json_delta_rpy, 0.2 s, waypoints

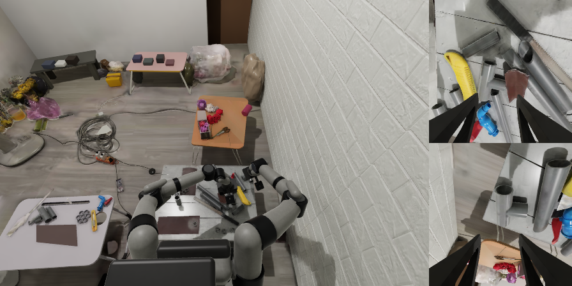R 526 -273 95, 40 -6 -91, -30 93 -19, 47. L 385 -127 114, -11 -12 -99, -14 98 -11, 46. Camera -119 -55 1183, 63 0 -77, -2 -100 -1

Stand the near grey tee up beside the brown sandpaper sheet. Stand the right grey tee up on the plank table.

{"right": {"position": {"x": 0.0, "y": -3.6, "z": -20.0}, "rotation": {"roll": 0.0, "pitch": 1.6, "yaw": 1.0}}, "left": {"position": {"x": -1.9, "y": -35.4, "z": -25.0}, "rotation": {"roll": 6.0, "pitch": -6.6, "yaw": -10.8}, "grip": 0.52}}
